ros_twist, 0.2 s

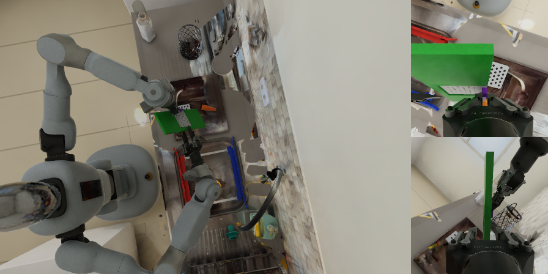R 495 176 210, -13 94 -32, 73 31 61, 36. L 475 271 210, 17 -8 -98, -30 95 -13, 9. Camera 537 16 1456, 3 9 -100, 98 -19 1

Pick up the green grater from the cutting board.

right_twist: {linear: {x: -0.005, y: 0.021, z: -0.005}, angular: {x: 0.01, y: 0.01, z: 0.00}}
right_gripper: {position: 0.032}
left_twist: {linear: {x: 0.000, y: 0.000, z: 0.000}, angular: {x: 0.00, y: 0.00, z: 0.00}}
left_gripper: {position: 0.000}
